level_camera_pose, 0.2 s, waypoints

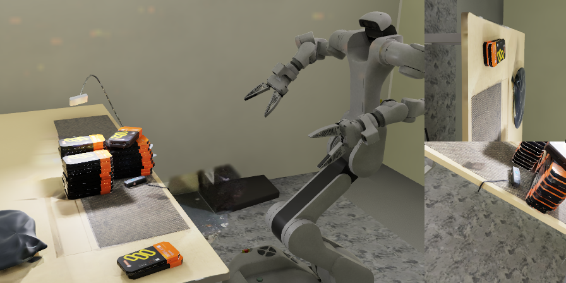R 192 606 2112, -70 66 -27, -62 -37 69, 119. L 363 628 1624, -88 35 -32, -32 -94 -14, 119. Base. Camera 887, 0 34 94, 100 0 0
R548651778430566473438463569119 L591657656412535468468406486119 B500500500

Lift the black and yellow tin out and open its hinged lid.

B509500500
